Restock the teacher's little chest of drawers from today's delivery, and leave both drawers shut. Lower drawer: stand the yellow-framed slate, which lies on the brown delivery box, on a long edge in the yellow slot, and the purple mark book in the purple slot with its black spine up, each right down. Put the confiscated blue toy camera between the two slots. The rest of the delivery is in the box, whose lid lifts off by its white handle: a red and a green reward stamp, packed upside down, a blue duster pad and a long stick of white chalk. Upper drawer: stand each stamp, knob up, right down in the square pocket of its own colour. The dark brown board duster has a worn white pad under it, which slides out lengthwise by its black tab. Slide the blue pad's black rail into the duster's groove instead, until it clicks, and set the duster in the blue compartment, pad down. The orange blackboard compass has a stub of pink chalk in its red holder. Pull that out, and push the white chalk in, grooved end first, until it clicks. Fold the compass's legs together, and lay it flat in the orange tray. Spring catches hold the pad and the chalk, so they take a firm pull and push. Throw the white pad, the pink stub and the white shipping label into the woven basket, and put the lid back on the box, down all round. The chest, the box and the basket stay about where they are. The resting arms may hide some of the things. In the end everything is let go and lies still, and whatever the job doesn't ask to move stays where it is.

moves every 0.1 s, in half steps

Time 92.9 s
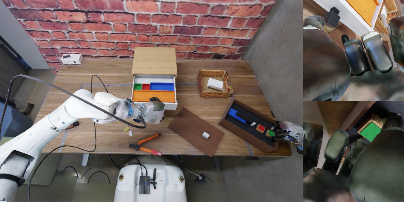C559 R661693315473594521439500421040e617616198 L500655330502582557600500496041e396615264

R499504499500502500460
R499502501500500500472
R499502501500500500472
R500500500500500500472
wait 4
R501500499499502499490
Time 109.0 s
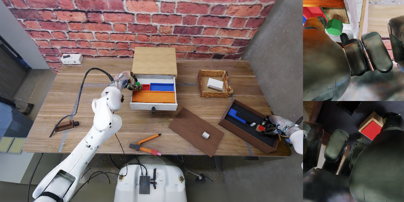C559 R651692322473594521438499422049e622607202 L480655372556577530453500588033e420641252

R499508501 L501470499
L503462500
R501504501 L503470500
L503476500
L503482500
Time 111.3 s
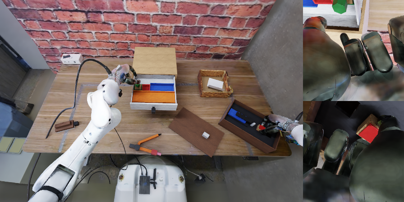C559 R651693322465593510438486423031e622607209 L480644372556577530453500588033e420639256

R509494508474500520490
R504496504485500511490e495512544
R503498500e493520507
R493500496
R494498495
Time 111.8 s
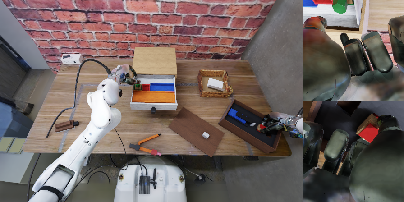C559 R651692323459591502440475424031e622607216 L480644372556577530453500588033e420639256

R495496493506500497490
R495494493510500493490
R494490492512498490490e494516454
R494486492515498487490e492520447
R494484495521500486490
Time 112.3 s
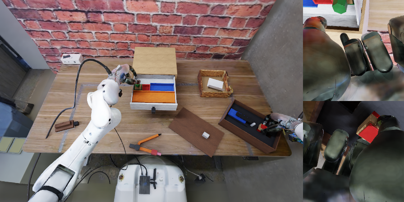C559 R651689322468594513438489422031e621610207 L480644372556577530453500588033e420639256

R494482495522500485490
R495492493512500490490
R495498493
hold
hold
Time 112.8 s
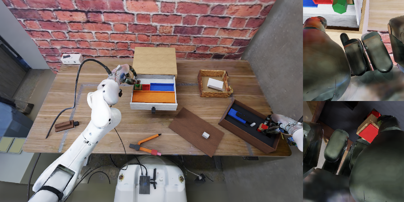C559 R650687321473594520438499422031e620611200 L480644372556577530453500588033e420639256

hold
hold
R500486500 L507500495500506494500
R500470500 L514498491498512490500
R474440498505494507490 L519496482499522480500
R452418496509488511490 L526492475497530470500
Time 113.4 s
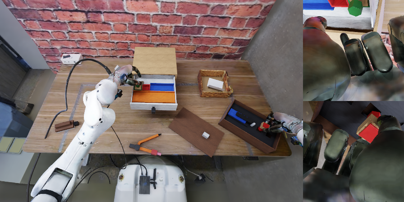C559 R647679321470593521440498420031e620611198 L486643368568570520466506594033e419640253

R422418505518482516490 L523494469497532465500
R404426513524480522490 L521494471497532462500
R389442520525478526490 L521498471493532461505
R387450529527478524490 L521498471491530459505
R383458533525480526490 L523496469490530458505
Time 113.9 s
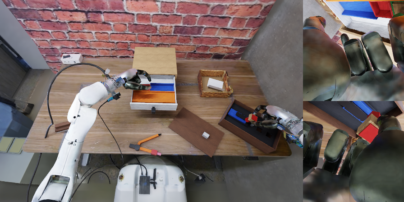C559 R621664325448579531455505411031e616615191 L496640358591541491502516599037e419644247

R378462535524482527490 L527498468487530458500
R377464534524482527490 L527498471487528461500
R374464534524482527490 L528492472487526461500
R374466534522482529490 L523494478487522467500
R373466532521484530490 L518496484489516474500
